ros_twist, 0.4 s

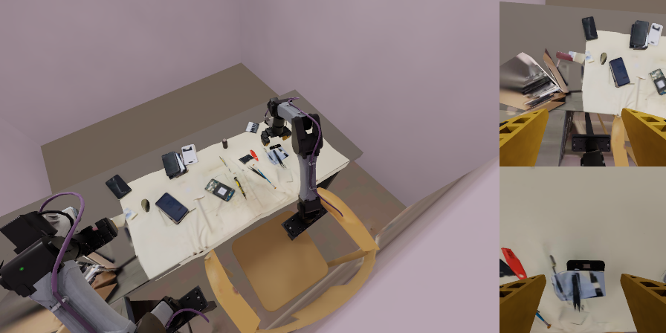R 394 -447 47, 1 2 -100, -21 -98 -2, 93. L 271 357 310, 47 0 -88, 2 -100 1, 93. Camera -105 67 939, 43 -30 -85, -58 -82 0

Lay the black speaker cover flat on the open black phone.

right_twist: {linear: {x: 0.000, y: 0.000, z: 0.000}, angular: {x: 0.00, y: -0.01, z: -0.01}}
right_gripper: {position: 0.093}
left_twist: {linear: {x: 0.000, y: 0.000, z: 0.000}, angular: {x: 0.00, y: 0.00, z: 0.00}}
left_gripper: {position: 0.093}
